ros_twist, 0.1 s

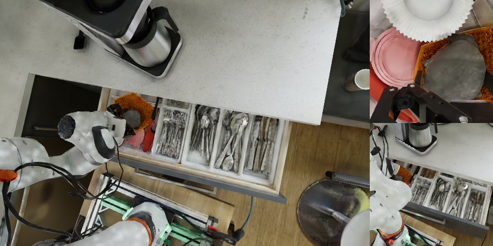R 330 230 -129, 18 -11 -98, 65 76 4, 87. Camera 384 -153 753, 1 18 -98, 33 -93 -16

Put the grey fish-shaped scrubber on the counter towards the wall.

twist: {linear: {x: 0.004, y: 0.002, z: -0.001}, angular: {x: 0.00, y: 0.01, z: 0.02}}
gripper: {position: 0.087}
